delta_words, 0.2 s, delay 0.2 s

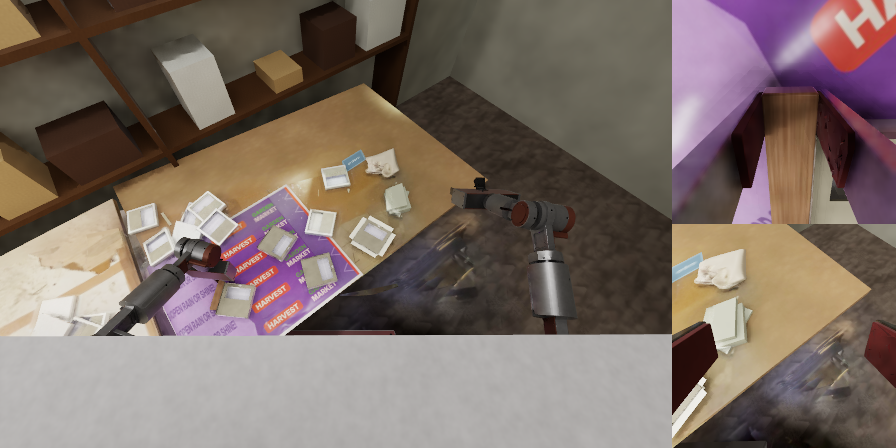R 423 767 541, 0 70 71, 100 1 -1, 84. L -429 1037 334, 0 100 1, 99 0 -10, 27. Base. Camera 1057, 0 88 48, 100 0 0

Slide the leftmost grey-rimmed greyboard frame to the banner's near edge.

R right 0 L right 8 near 22 ccw 6 close 13 B500500500
